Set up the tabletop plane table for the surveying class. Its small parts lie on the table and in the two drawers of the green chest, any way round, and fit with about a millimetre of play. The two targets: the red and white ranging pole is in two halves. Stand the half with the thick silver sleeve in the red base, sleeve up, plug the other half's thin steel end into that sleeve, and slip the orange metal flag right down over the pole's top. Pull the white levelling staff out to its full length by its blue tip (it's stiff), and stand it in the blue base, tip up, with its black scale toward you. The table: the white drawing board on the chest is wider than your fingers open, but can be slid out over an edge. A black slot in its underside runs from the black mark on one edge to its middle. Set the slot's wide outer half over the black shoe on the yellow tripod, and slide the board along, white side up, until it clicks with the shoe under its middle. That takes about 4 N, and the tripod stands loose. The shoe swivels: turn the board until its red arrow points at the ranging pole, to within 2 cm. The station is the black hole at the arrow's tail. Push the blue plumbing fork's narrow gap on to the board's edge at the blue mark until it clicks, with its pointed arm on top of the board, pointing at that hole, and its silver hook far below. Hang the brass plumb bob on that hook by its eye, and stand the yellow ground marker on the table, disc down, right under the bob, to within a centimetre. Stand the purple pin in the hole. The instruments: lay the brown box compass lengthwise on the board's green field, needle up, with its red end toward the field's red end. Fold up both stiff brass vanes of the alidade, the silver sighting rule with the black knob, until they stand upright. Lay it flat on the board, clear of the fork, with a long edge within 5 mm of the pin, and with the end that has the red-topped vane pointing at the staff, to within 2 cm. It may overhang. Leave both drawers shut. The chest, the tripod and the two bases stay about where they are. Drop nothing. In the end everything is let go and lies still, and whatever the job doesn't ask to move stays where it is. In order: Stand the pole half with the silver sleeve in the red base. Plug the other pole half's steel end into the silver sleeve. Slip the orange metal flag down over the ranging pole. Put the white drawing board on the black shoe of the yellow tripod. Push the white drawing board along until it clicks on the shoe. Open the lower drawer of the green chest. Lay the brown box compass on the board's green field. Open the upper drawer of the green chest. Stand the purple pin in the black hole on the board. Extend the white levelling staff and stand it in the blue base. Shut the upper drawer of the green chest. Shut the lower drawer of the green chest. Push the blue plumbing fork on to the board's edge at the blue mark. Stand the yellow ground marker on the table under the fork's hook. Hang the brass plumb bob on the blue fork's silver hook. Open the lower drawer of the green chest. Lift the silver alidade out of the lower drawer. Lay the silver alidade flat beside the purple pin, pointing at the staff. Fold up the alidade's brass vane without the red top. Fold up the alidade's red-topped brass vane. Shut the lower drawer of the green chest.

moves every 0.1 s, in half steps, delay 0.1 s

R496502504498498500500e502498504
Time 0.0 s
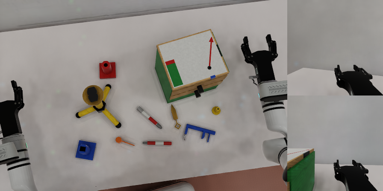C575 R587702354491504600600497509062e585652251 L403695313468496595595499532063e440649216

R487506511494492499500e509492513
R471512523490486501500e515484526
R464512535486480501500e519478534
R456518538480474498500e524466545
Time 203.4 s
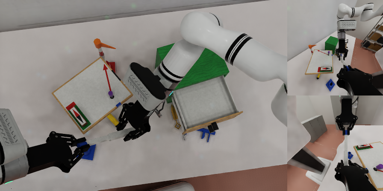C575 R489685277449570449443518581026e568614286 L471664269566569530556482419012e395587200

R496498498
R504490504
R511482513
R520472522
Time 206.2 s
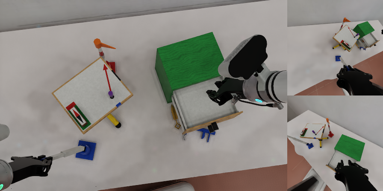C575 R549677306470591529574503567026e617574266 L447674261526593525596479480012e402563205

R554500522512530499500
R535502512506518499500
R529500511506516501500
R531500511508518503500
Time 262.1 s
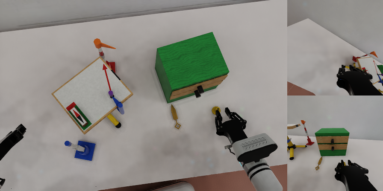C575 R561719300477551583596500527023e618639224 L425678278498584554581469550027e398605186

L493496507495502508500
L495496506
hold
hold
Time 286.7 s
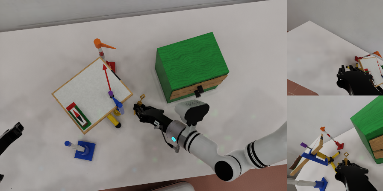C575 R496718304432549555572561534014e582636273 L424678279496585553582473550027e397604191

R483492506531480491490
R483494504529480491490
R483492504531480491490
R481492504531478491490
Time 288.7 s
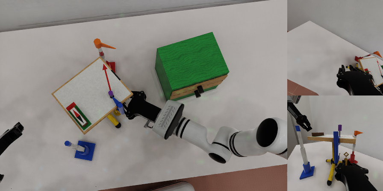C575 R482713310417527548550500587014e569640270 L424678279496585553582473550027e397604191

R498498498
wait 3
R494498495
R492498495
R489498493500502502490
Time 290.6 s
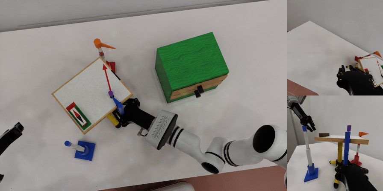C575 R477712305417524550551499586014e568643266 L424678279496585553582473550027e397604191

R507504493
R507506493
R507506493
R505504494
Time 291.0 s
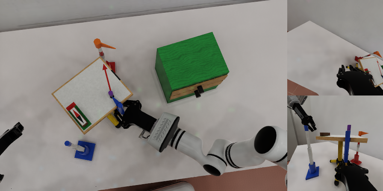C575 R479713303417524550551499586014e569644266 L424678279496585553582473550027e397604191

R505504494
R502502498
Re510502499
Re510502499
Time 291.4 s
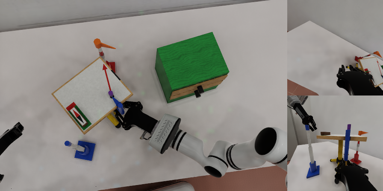C575 R479713302417524550551500586014e569644265 L424678279496585553582473550027e397604191

R504502500
R504502502
hold
hold
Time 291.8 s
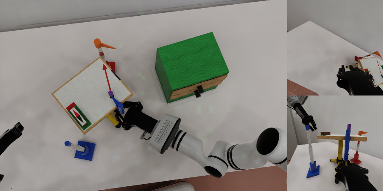C575 R479714303417524550551499586014e570645265 L424678279496585553582473550027e397604191

hold
hold
hold
hold
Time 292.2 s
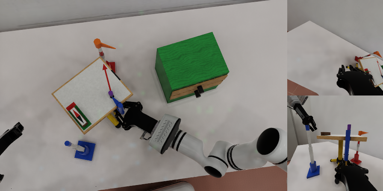C575 R479713302417524550551500586014e570645265 L424678279496585553582473550027e397604191

R500500500500500500514
R500500500500500500513
R500500500500500500510
hold
hold
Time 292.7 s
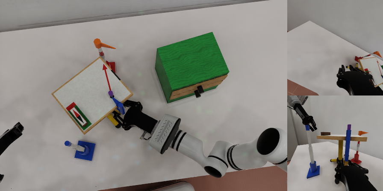C575 R479713302417524550551500586025e571645265 L424678279496585553582473550027e397604191

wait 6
R511498495500500498505
R521494488500500498505
R532490483
R540490480
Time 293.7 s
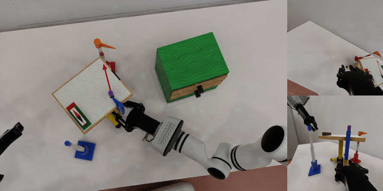C575 R483712300417525550551499586030e574644266 L424678279496585553582473550027e397604191

R556492486496510500500
R569492495494518497500
R576492504490524495500
R579492510490528495500
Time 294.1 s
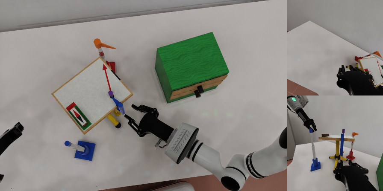C575 R495710298423528557559500581030e583642266 L424678279496585553582473550027e397604191

R573494510492526497500
R572496507492526497500
R574494508492526495500
R576492508492526495500
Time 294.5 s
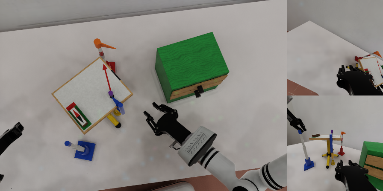C575 R510709300435534569573501568030e591641264 L424678279496585553582473550027e397604191

R548496507496516498500
R548498505496516500500
R562498506496522498500
R575500510494526495500
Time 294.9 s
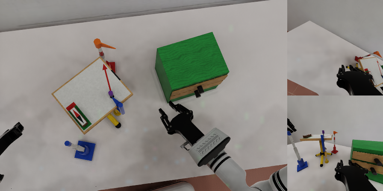C575 R521708301446537576582501558030e597641262 L424678279496585553582473550027e397604191

R548500505496516498500
R546502507498516500500
R551504509498518500500
R553506510496520498500
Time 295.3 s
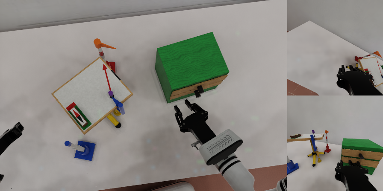C575 R532709303457539581588501547030e601641259 L424678279496585553582473550027e397604191

R543506508496516498500
R528504505498510500500
R524504504498508500500
R521504506498508500500
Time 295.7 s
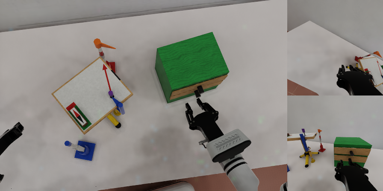C575 R539710305464541584592501539030e602641257 L424678279496585553582473550027e397604191

R521504506500508500500
R518504504500508500500
R514504503498506498500
R512504503498506500500
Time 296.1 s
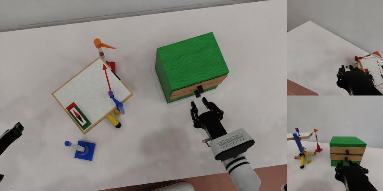C575 R543711306469541585594500534030e603641256 L424678279496585553582473550027e397604191

R514502503500506500500
R512502503
R504502500
hold
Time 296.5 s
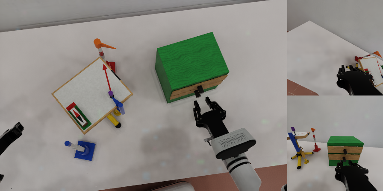C575 R544711306471541586595500532030e603641255 L424678279496585553582473550027e397604191

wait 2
R498502504
R497504510
R492508515
R490508517
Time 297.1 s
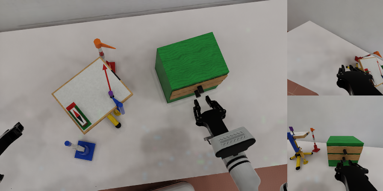C575 R544712308471541586595500531030e603642256 L424678279496585553582473550027e397604191

R493506511
R493504509
R493506511
R493506513
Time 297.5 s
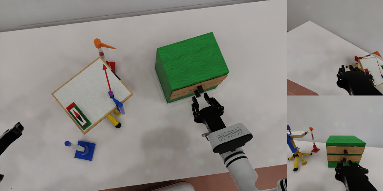C575 R543713311471541586595500532030e601642257 L424678279496585553582473550027e397604191

R495504508
R493502507498500500500
R493504509
R493502507
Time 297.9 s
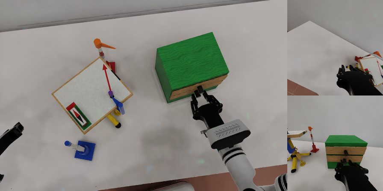C575 R543714313472542586595500531030e601642258 L424678279496585553582473550027e397604191

R496502502
hold
hold
R498500500500500500470
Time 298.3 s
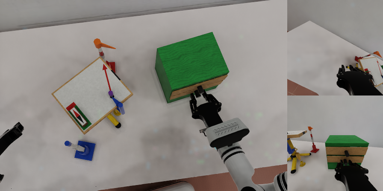C575 R542714313472542586595500531030e600642258 L424678279496585553582473550027e397604191

R498500500500500500470
R498500500500500500483
R500500502500500500487
R500500502500500500487
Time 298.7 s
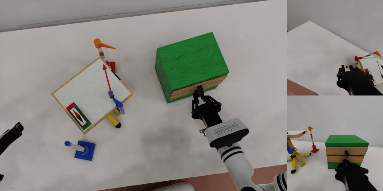C575 R542714313472542586595500531014e601642257 L424678279496585553582473550027e397604191

R500500500500500500486
R503500492
R504500484
R512500465
R515500451
R518500442
R520500438
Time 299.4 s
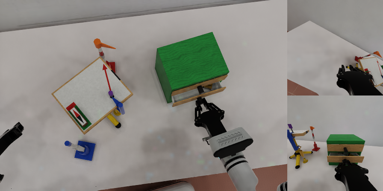C575 R545714304472542586595500531014e602643253 L424678279496585553582473550027e397604191

R520500440
R517502448
R512502461
R509500469
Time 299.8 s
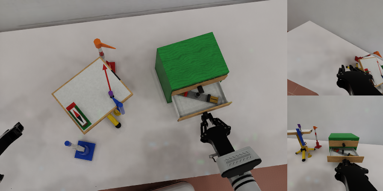C575 R548714294472542586595500531014e604645248 L424678279496585553582473550027e397604191

R509502471
R509502473
R506502479
R506502483
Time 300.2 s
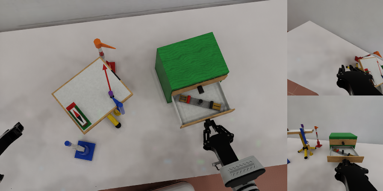C575 R550714290472542586595500531014e605646245 L424678279496585553582473550027e397604191

R503502486
R504502484
R504502482
R504502482
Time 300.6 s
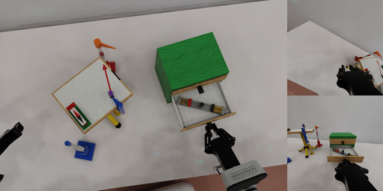C575 R551714287472542586595500531014e605646243 L424678279496585553582473550027e397604191

R503502488
R501502494
R500502496
R500502496
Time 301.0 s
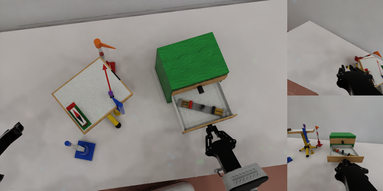C575 R551714286472542586595500531014e606646242 L424678279496585553582473550027e397604191

R500502496
R500502496
R500502496
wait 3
R500500498500500500515
R500500498500500500515
R500500500500500500512
R500498504
R500498504
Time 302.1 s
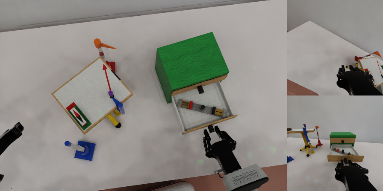C575 R551715285472542586595500531027e606646242 L424678279496585553582473550027e397604192

R500498504
hold
R503490494 L525496507500508502500
R503484486 L551490515498514504500
R506480481 L570484523498520504500
R510478481 L572484525498522504500
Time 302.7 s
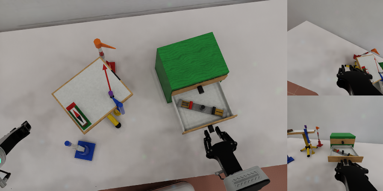C575 R551712284471542586595500531027e607645242 L432676281498586551587476544027e397605199

R510478483498500502500 L572484524498522504500
R512470497492498501500 L574486522500524504500
R517462514486496501500 L576488522500524504500
R520460522484496500500 L574490520498524504500
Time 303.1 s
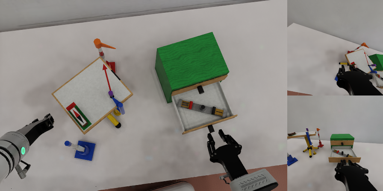C575 R553706283470546583595504532027e611640245 L446674285503587550593479530027e399606214

R517464532486494501500 L574490522498524504500
R514466542486494501500 L572492522498524504500
R513464548488496499500 L572494520500524504500
R513462550488496499500 L575496518500524504500
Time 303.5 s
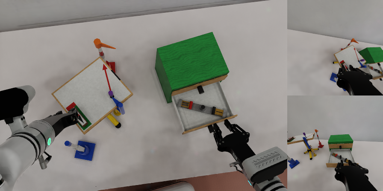C575 R555699290467555577593508535027e617626257 L460673289509588547597483514027e405606228

R511462547488496501500 L577498518500524504500
R513460550490496501500 L575500518500524504500
R513462550488494499500 L575504514500526504500
R513460552486494497500 L575506514500526502500e539492546
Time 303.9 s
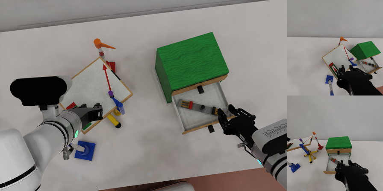C575 R557693298464562569592513536027e618607267 L474673293514588545599486497027e413606239

R511458553488496495500 L573506514500524502500e540492542
R513458552489496491500 L571506515500524502500
R513460546485496488500 L575510512500526502500
R511460545485496488500 L571510509500524502500
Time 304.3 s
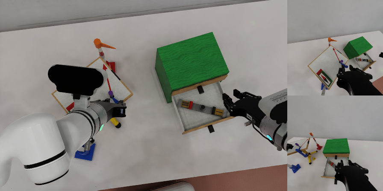C575 R560686307466572560592513537027e614583271 L488675296519589542597489479027e421606247

R512462535488498485500 L574514508502526502500
R518466524488500481500 L574518508502528502500
R511470515489500485500 L570516507502524502500
R505472513493500487500 L568518507502522500500
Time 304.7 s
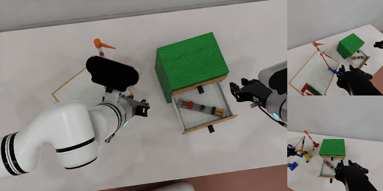C575 R563681311474582552593506536027e607565270 L502678298524589539592491462027e430607252

R509478511495500487500 L572524505502526500500
R505480511495500489500 L564524505502524500500
R501488506499500494500 L566526503502524500500
R495492506 L568530503502526502500
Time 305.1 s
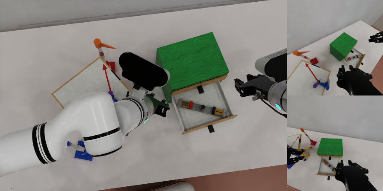C575 R565677313481585549593500536027e601557268 L515684300530588536584493446027e438610256

L564528501502524500500
L564530499504524500500
L562536498504524500500
R502502496 L563534496502524500500
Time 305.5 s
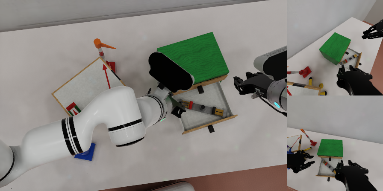C575 R564677313481585550593500536027e600557268 L527690301535588533573496431027e447612257

L557536496502522500500e544506505
L553534495504520498500
L547528497504518498500
L537524496502514498500
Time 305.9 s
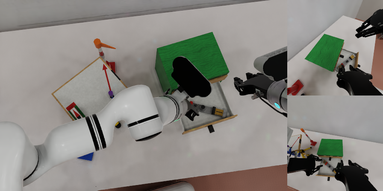C575 R565677313481585549593500536027e600557268 L537697301540587529561499421027e455614258

L524516496500508500500
L521514496500506500500
L520512498502508500500
L519512496500506500500e516492504
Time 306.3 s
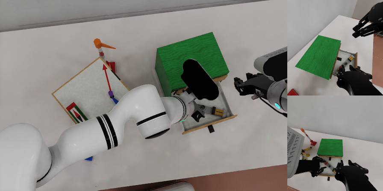C575 R565677312481585549593500536027e600557268 L541700301541587528557500418027e459615257

L514510497500504500500e514490503
L516506502502506498500
L514510499502506498500
L512510497500504500500
